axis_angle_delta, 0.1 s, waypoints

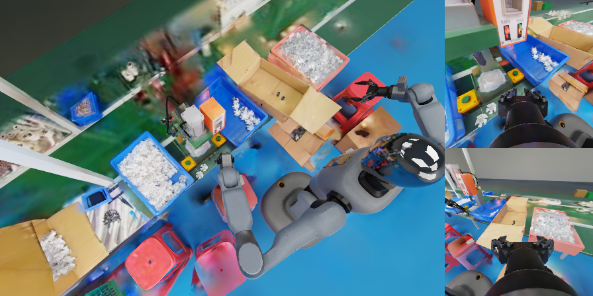R 300 -457 257, 76 30 -57, 37 -93 -1, 103. L 515 291 120, 51 -35 -79, -57 -82 0, 27. Camera 261 526 1373, 22 -19 -96, -65 -76 0

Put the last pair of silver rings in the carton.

left position: -0.4 4.0 -2.9; rotation: 0.08 0.09 0.99 3.3; gripper: 2.7
